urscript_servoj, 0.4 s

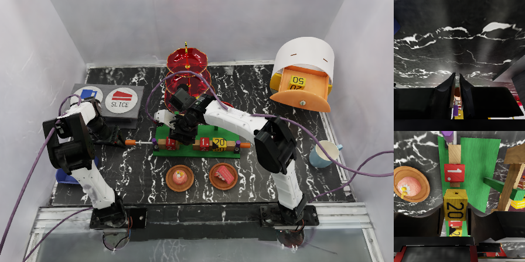R joints 51 118 100 -49 -14 -35, 281 65 95, 7 44 -89, 100 -5 5, 42. L joints 16 107 67 -55 6 -71, 294 334 18, -5 -12 -99, 100 -6 -4, 5. Camera -189 3 940, 51 1 -86, -1 -100 -2
servoj([0.8920, 2.0514, 1.7430, -0.8519, -0.2396, -0.6070]) # right
rq_move(141) # right
servoj([0.2843, 1.8656, 1.1640, -0.9565, 0.1063, -1.2428]) # left
rq_move(242) # left

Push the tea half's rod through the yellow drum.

servoj([0.8927, 2.0854, 1.7449, -0.8550, -0.2381, -0.6053]) # right
rq_move(172) # right
rq_move(244) # left
